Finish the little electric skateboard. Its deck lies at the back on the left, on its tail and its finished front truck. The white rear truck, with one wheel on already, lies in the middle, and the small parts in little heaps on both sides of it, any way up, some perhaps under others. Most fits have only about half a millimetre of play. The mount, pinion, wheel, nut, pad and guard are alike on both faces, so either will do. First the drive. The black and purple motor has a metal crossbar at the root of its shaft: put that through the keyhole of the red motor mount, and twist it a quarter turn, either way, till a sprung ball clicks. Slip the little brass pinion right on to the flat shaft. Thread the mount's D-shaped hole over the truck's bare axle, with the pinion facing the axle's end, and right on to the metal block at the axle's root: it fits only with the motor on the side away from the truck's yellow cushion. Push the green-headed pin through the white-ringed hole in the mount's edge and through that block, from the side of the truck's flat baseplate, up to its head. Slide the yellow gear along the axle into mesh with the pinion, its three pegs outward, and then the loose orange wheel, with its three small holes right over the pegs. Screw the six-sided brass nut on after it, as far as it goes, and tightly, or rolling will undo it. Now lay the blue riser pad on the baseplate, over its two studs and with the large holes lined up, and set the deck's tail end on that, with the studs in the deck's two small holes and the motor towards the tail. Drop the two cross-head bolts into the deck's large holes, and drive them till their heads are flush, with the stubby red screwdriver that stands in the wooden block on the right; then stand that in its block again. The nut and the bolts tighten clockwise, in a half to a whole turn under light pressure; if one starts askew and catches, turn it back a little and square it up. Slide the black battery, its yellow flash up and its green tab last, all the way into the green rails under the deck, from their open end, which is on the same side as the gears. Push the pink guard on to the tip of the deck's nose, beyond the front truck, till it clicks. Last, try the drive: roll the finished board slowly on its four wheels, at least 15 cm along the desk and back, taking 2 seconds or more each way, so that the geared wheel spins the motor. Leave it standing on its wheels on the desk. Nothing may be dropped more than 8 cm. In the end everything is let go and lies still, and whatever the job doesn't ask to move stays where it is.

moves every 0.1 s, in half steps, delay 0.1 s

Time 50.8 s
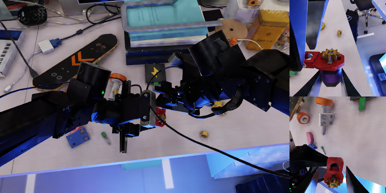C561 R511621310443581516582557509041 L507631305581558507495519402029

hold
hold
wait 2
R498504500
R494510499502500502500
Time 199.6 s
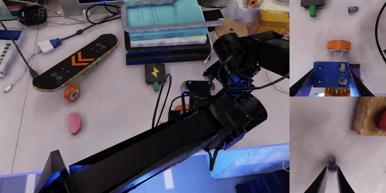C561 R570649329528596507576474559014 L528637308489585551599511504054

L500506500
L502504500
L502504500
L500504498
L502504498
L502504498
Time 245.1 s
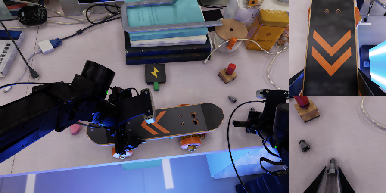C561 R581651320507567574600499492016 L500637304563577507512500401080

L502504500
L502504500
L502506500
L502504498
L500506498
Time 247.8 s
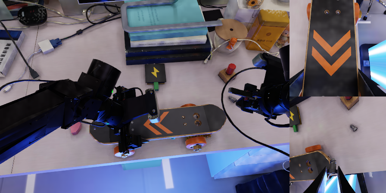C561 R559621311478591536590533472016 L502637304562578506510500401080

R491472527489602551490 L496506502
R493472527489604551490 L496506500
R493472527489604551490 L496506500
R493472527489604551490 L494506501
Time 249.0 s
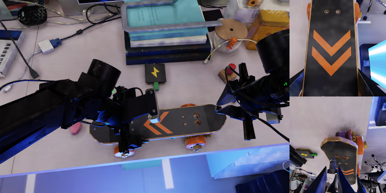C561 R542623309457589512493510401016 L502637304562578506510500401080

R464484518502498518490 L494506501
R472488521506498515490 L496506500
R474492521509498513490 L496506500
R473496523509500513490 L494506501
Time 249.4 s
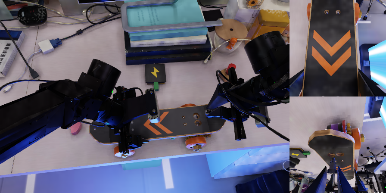C561 R538625308452587506493502400016 L502637304562578506510500401080

R476494522509500511490 L494506501
R478492522511498511490 L496506502
R478492522511498511490 L496506500
R478492522509498511490 L496506500
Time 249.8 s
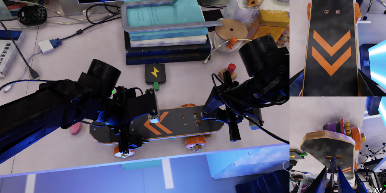C561 R536628308449586503493500400016 L502637304562578506510500401080

R480492522509498511490 L494506501
R482486522511500509490 L494506501
R486484523513500507490 L496506502
R488484523513500507490 L496506500
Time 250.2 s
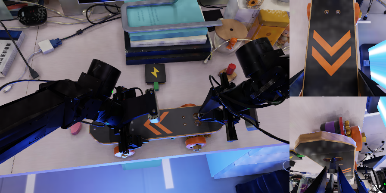C561 R535628308448585502493498400016 L501637304562578506510500401080

R488484521514498505490 L496506500
R490484521514498505490 L496506502
R490484521514500505490 L494506501
R492486517510500505490 L494506501
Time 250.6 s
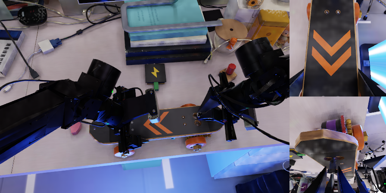C561 R534628309446584504493500400016 L501637304562578506510500401080

R495488512508500503490 L496506502
R497492506 L496506500
R497492506 L496506500
R498496502 L496506502
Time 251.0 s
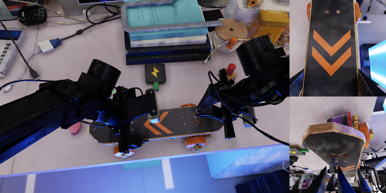C561 R534627311446584506493503400016 L501637304562578506510500401080

L496506502
L496506502
L496506502
L496506502
R498508500498500504490 L496506500
R498514500495500508490 L496506502
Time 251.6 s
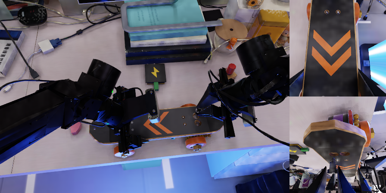C561 R534627311445583507493504400016 L501637304562578506510500401080

R498516498493500507490 L496506502
R500518498 L496506502
R498518498 L496506502
R500514500 L496506502
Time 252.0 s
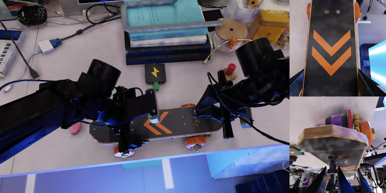C561 R533629311442582505493501400016 L501637304562578506510500401080

R500514500 L496506502
R500516498 L496506502
R502514498 L496506502
R502510498 L496506502
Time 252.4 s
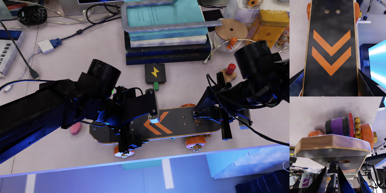C561 R533630311442581505493501400016 L501637304562578506510500401080

R500508498 L496506502
R500508498 L496506502
R500508498 L496504502
R500508498 L496506500
R502508498 L496506500
R502506498 L496506502
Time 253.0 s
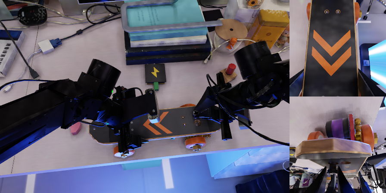C561 R533631311442581505493501400016 L501637304561579506510500401080

R502504498 L496506502
R502504498 L498506502
R502504498 L498506502
R504504498 L498506502
R504504498 L498506502
R502504498 L496506502
R502504498 L496506502
L498506502
R502504498 L498506502
R504504498 L498506502
R508506499 L498506502
R508510499 L496506502
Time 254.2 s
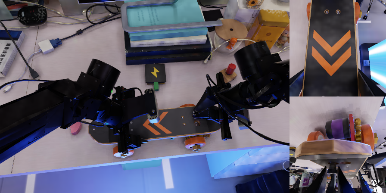C561 R533631311441581505493501400016 L501637304561579506510500401080

R508512499 L496506502
R508512499 L498506502
R508512499 L498506502
R508510499 L498506502
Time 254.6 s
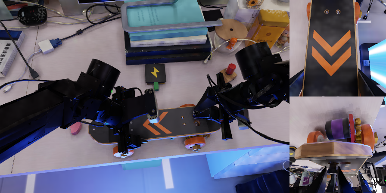C561 R533631311440580505493501400016 L501637304561579506510500401080

R508512499 L498506502
R508512499 L498506502
R506510499 L498506502
R508512499 L498506502
R508512499 L496506502
R508510499 L498506502
R508510499 L498506502
R508512499 L498506502
R508512499 L498506502
R508512499 L498506502
R506506499 L498506502
R506500499 L498506502
R506496499 L498506502
R504492498 L496506502
R502492498 L496506502
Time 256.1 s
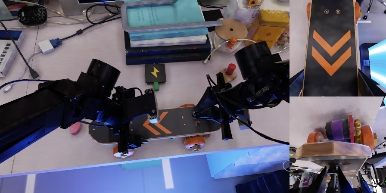C561 R533631311442582504493500400016 L501637304561579506510500401080

R500490500 L498506502
R500490500 L498506502
R500490500 L498506500
R500490500 L498506502
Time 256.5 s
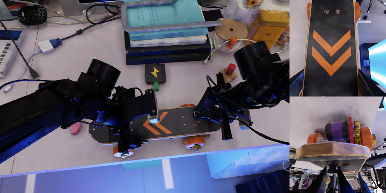C561 R534631311443582504493500400016 L501637304561579506510500401080

R500492500 L498506502
R500492500 L498506502
R498494500 L498506500
R496496500 L498506500
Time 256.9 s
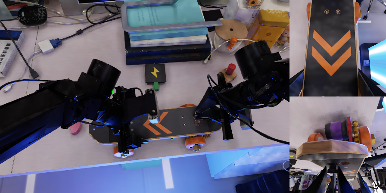C561 R534631310443582504493500400016 L501637304561579506510500401080

R496496502 L496506502
R498496502 L496506502
R498498502 L498506500
L498506500
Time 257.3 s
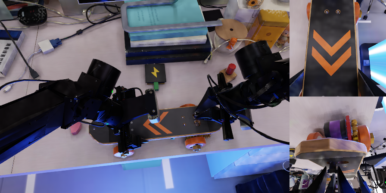C561 R534630310443582504493500400016 L501637304561579506510500401080

L498506502
L496506502
L496506502
L498506500
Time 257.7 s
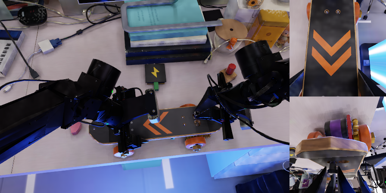C561 R534630310442582504493500400016 L501637304561579506510500401080

L498506500
R500504502 L498506502
R500508502 L496506502
R500512500 L498506500
R502516500 L498506500
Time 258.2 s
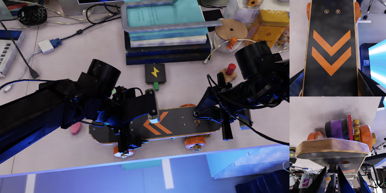C561 R533631311442581505493501400016 L501637304561579506510500401080

R502512500 L498506502
R500508500 L496506502
R502508500 L496506500
R502508500 L498506500
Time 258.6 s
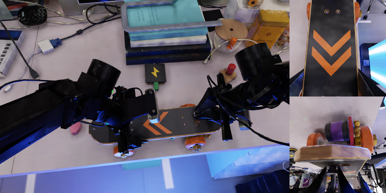C561 R533632311441581505493501400016 L501637304561579506510500401080

R502508500 L498506500
R502508500 L498506502
R502506500 L496506502
R504506500 L496506500
R504506500 L498506500
R502506500 L498506502
R502506500 L498506502
R504506500 L498506500
R504506500 L498506502
R502504500 L498506502
R500502500 L498506502
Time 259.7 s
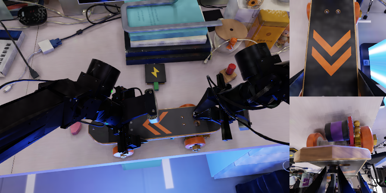C561 R533632311441580504493500400016 L501637304561579506510500401080

R500502500500500498514 L498506502
R500502500500500498509 L498506502
R500502498500500498506 L498506502
R501504492 L498506502
R501504492 L498506502
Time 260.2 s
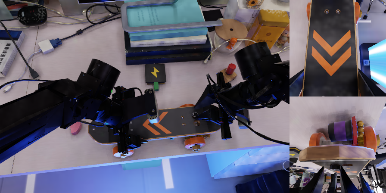C561 R533631312441581506493502400024 L501637304561579506510500401080

R501504492 L498506502
R507470493 L498506502
R515436492 L498506502
R538434504514504501506 L498506500
R556452518530508503506 L498506502
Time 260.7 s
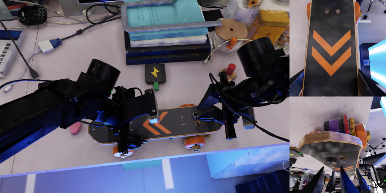C561 R536625310443582506492502400026 L501637304561579506510500401080

R568478523536510504500 L498506502
R567484531542508502500 L498506502
R565482533544508503500 L498506500
R563480533546508503500 L498506502
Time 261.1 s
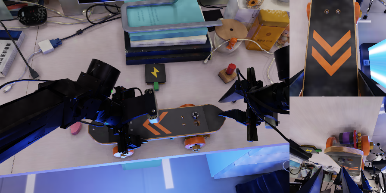C561 R550624313445579527484521404029 L501637304561579506510500401080

R537480526555470490500 L498506502
R510480519565432473500 L498506500
R495480512572412461500 L498506500
R497482510575408458500 L498506502
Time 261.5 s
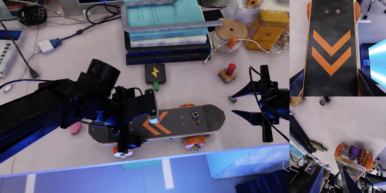C561 R555625314446576536516551415029 L501637304561579506510500401080

R497480512577406458500 L498506502
R497480512577406456500 L498506500
R497480512577408458500 L498506502
R497480512575408458500 L498506502
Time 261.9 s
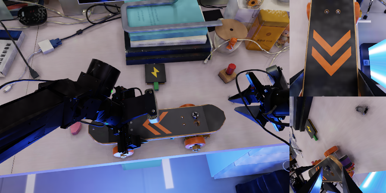C561 R556625314447576536569564466029 L501637304561579506510500401080

R497480512577408456500 L498506502
R497480512577406456500 L498506502
R497482512577406456500 L498506502
R497482512575408456500 L498506502
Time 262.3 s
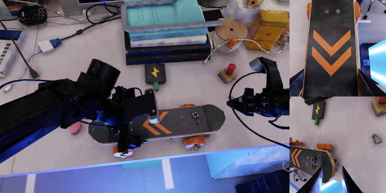C561 R556625314446576537584542535029 L501637304561579506510500401080

R522482518563444470500 L498506502
R548484525554480488500 L498506502
R559500528546500499500 L498506502
R555514530544504503500 L498506500
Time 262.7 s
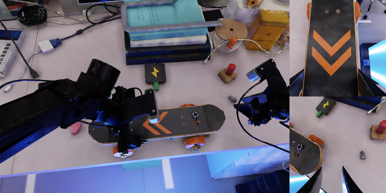C561 R564628316449571548578516560029 L501637304561579506510500401080

R534504526532502503500 L498506500
R526506525530500503500 L498506502
R522518522528498503500 L498506500
R524526519524500503500 L498506500
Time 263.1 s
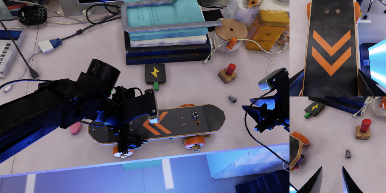C561 R571635317451564559581509559029 L501637304561579506510500401080

R516506522522498500500 L498506502
R510500523522498500500 L498506502
R506502523518496502500 L498506500
R504500521516498502500 L498506502
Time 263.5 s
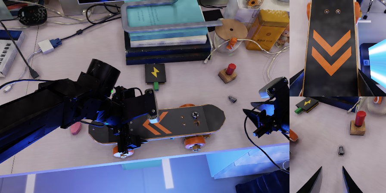C561 R573641319452561563581504558029 L501637304561579506510500401080

R502494520516498502500 L498506502
R502494518514498503500 L498506502
R502494516512498503500 L498506502
R502494516512498503500 L498506500
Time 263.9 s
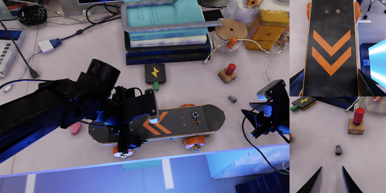C561 R574644321452559565582502558029 L501637304561579506510500401080

R502494516514498503500 L498506502
R503490514512498503500 L498506502
R501484512512498503500 L498506502
R499482512510496503500 L498506502
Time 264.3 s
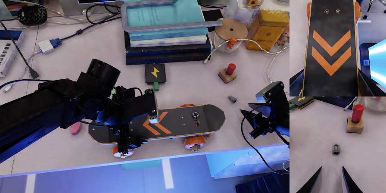C561 R575646322452557567582501557029 L501637304561579506510500401080

R499482510508496503500 L498506502
R499480510508496503500 L498506502
R499480510508498503500 L498506502
R499486508506498501500 L498506500
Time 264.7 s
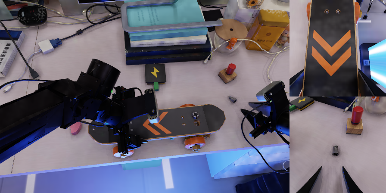C561 R574645322451556567581501558029 L501637304561579506510500401080

R499490506 L498506500
R500494504 L498506502
L498506500
L498506500
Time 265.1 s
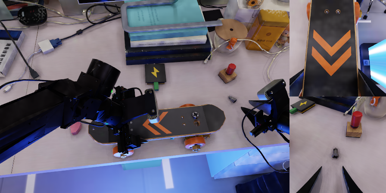C561 R574644323451555568581500559029 L501637304561579506510500401080

L498506502
L498506502
L498506502
R495512514 L498506502
R490522523500502502500 L498506502
R489524527 L498506502
R491518525 L498506502
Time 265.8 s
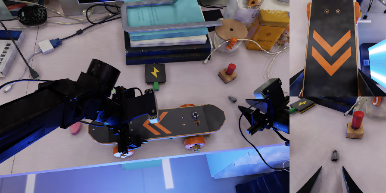C561 R572647326450554568581501559029 L501637304561579506510500401080

R494514521 L498506502
R494514515 L498506500
R495512512 L498506502
R495510512 L498506502
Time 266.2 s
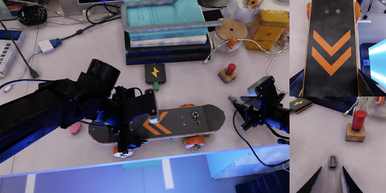C561 R571649329450554568581501559029 L501637304561579506510500401080

R497514510 L498506500
R499518508 L498506502
R502514504 L498506502
R502508502 L498506502
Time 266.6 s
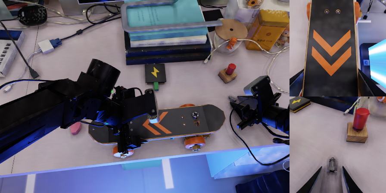C561 R570651330450554568581501559029 L501637304561579506510500401080

R502504502 L498506500
R502504500498502500471 L498506502
R502504500498502500471 L498506502
R502506500498502500484 L498506500
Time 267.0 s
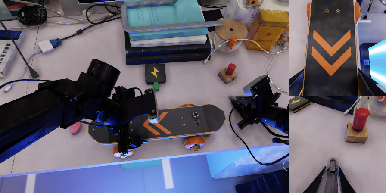C561 R570651331450553568581501559016 L501637304561579506510500401080

R502506500498502500485 L498506500
R502504498498502500485 L498506502
R502504498498502500485 L498506500
R502504498 L498506500
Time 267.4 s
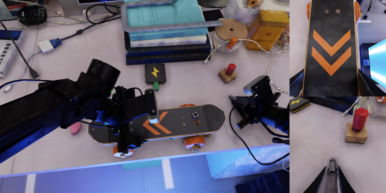C561 R570651331450553569581501558016 L501637304561579506510500401080

R502504498 L498506502
R502504498 L498506502
R502504498 L498506500
R500504498 L498506500
R500504498 L498506502
L498506502
L498506500
L498506502
L498506502
L498506500
L498506500
L498506502
R498466496498500498490 L498506502
R497428494496498496490 L496506500
R479396490499490492490 L498506500
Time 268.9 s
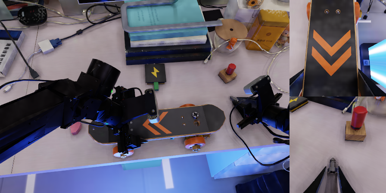C561 R571647330453557567583502556016 L501637304561579506510500401080

R465384486501484486490 L498506502
R458390476498482482490 L496506502
R459392472498482480490 L498506500
R451410467497480476490 L498506500
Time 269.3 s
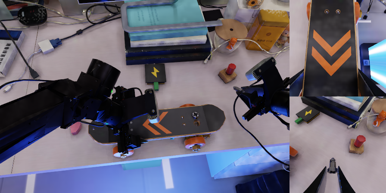C561 R565627326456565562578493563016 L501637304561579506510500401080

R445428464497476472490 L498506502
R444458462495476469490 L498506500
R446476462497476470490 L498506500
R466484480518452460490 L498506500
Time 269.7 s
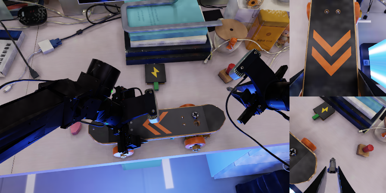C561 R555620318463577552566482573016 L501637304561579506510500401080

R486480499537426452490 L498506502
R493476509550410445490 L498506500
R489476509552402445490 L498506500
R489476509552400443490 L498506502
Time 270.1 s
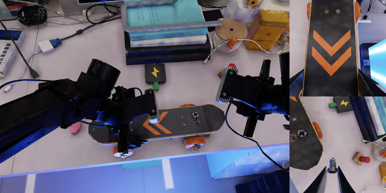C561 R555620317466580550513451586016 L501637304561579506510500401080

R487478509552400443490 L498506502
R487478507552400445490 L498506500
R487478507552400445490 L498506502
R487478509552400445490 L498506502
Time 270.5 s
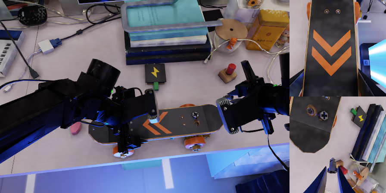C561 R555620318466580550446440559016 L501637304561579506510500401080

R487478509552398443490 L496506500
R487478509552398443490 L498506500
R487478507552400445490 L498506502
R469480493531426457490 L498506502
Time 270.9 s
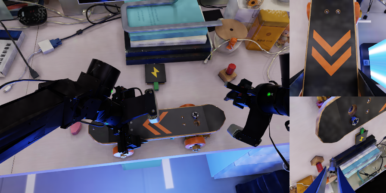C561 R554620318466580549408461498016 L501637304561579506510500401080

R448480478514452465490 L498506500
R439486469503468470490 L498506502
R443492470499476472490 L498506502
R449500472497480476490 L498506500
